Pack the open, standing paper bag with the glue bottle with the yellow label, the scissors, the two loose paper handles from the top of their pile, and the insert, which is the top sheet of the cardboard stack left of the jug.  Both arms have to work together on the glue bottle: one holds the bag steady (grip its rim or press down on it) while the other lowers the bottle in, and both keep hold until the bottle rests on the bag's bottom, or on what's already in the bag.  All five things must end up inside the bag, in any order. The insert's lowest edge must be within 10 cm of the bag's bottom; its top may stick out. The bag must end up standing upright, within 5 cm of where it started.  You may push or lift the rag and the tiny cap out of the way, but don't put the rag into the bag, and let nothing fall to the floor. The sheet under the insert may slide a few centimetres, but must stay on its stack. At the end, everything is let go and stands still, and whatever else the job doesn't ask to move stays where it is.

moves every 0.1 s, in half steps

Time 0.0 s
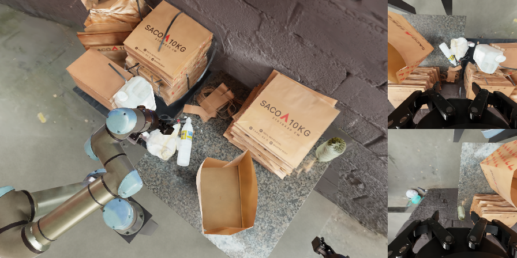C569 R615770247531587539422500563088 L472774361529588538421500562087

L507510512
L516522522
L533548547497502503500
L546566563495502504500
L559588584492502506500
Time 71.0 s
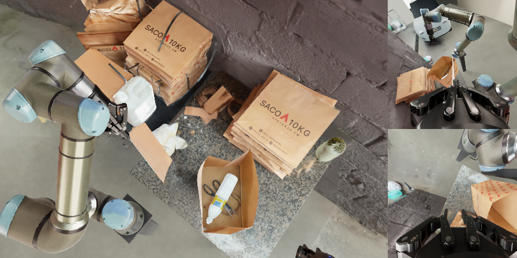C569 R598777245509594533404499528041 L455718323547578459416526453002

L642450445490544508499
L642454445491542510499
L646466444492538512499
L646472446493536514499
L650486444494532516499
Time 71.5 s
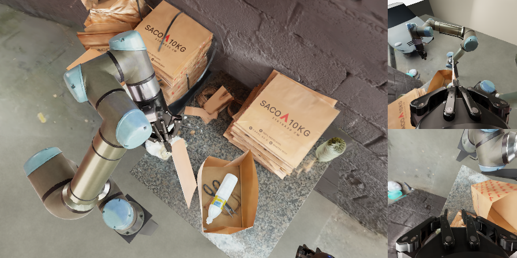C569 R598777245509594533404499528041 L488709310524578442403516481002

L650496444494532516499
L640522451494526516499
L628538458494522516499
L592570477493514514499
L563590491493512514499
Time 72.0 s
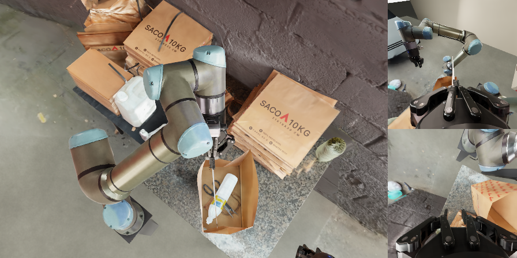C569 R598777245509594533404499528041 L515717301504576435400504498002

L526614511494508507499
L510620518495506504499
L497626525496502500499
L497624525494502502499
L497624525496504500499
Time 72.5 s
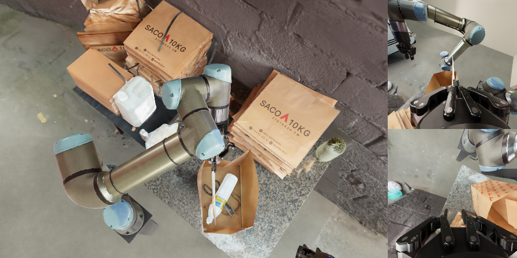C569 R598777245509594533404499528041 L517745305499573432400501502002

L499626524496504500499
L499624524496504500499
L499622524
L500594520496502502499
L500572515
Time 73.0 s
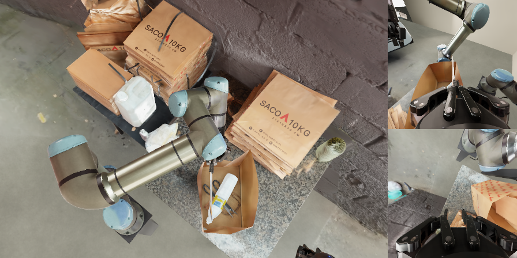C569 R598777245509594533404499528041 L517771310497571430400500504002

L499532509
L502516504
hold
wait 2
L502516504
L500530506498502501499
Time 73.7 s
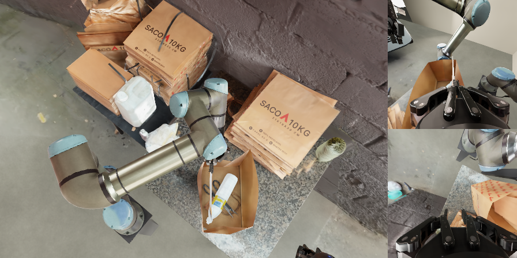C569 R598777245509594533404499528041 L517775311497571429400500505002

L498554512
L499568513496502502499
L499564513
L500552511
L499540509500502500499
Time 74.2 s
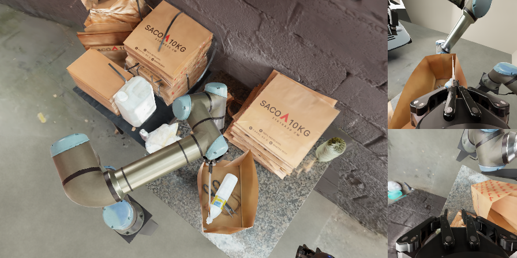C569 R598777245509594533404499528041 L516787314496570428400500506002

L499540507
L499536507498502501499
L500534506
L500520504
L501508502
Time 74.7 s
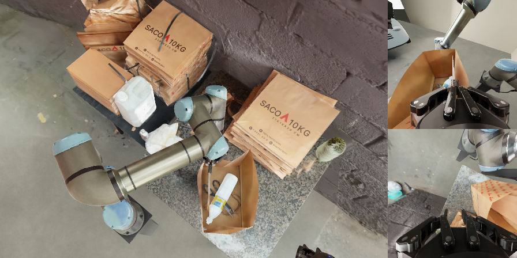C569 R598777245509594533404499528041 L516794315495569428400499507002

hold
hold
hold
L500502500500500500529
L500500500500500500529
L500500500500500500528
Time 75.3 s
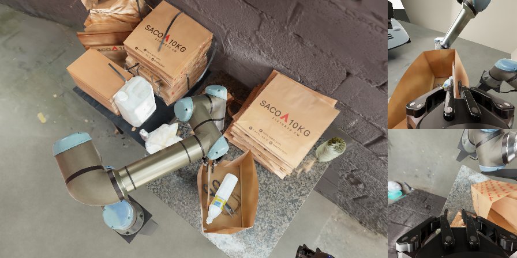C569 R598777245509594533404499528041 L516794315495569428400499507021

L500500500500500500515
hold
hold
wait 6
L499488509
L501476519
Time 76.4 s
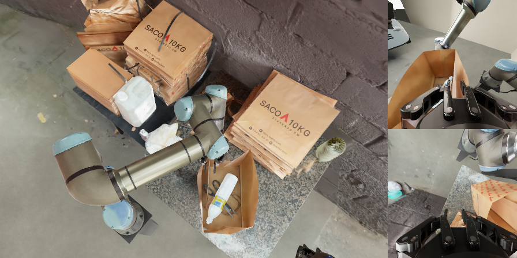C569 R598777245509594533404499528041 L516793316495569428400499507031

L500456532
L501448539
L494442542
L489444541
L467438546
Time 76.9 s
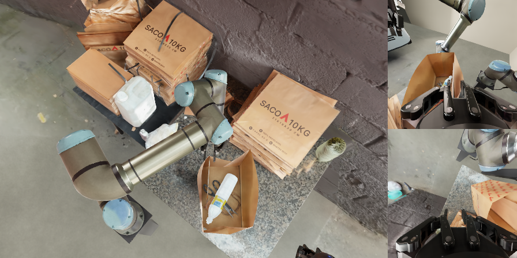C569 R598777245509594533404499528041 L515780325495569428400499507031

L450430551
L437426552
L437428552
L452446540
L465460530
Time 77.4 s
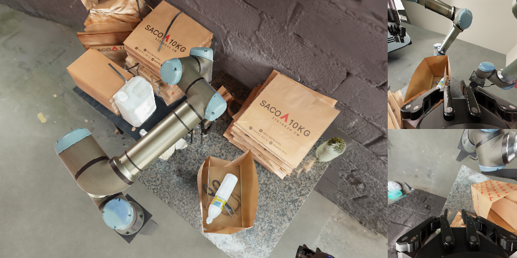C569 R598777245509594533404499528041 L503766335495569428400500507031

L483482511
L492492506
hold
hold
hold
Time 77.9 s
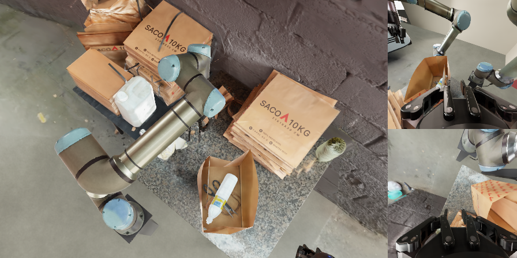C569 R598777245509594533404499528041 L501764337495569428400499507031

hold
hold
hold
hold
hold
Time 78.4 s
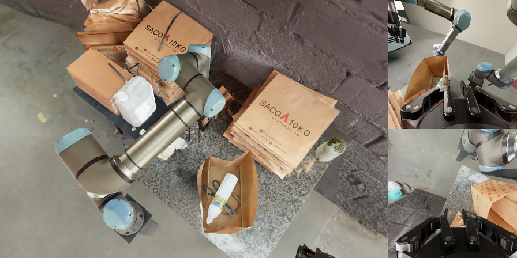C569 R598777245509594533404499528041 L501764337495569428400499507031

hold
hold
hold
hold
hold
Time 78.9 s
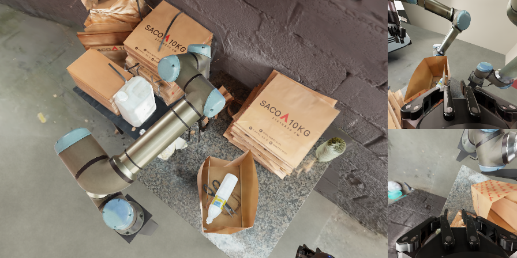C569 R598777245509594533404499528041 L501764337495569428400499507031

done
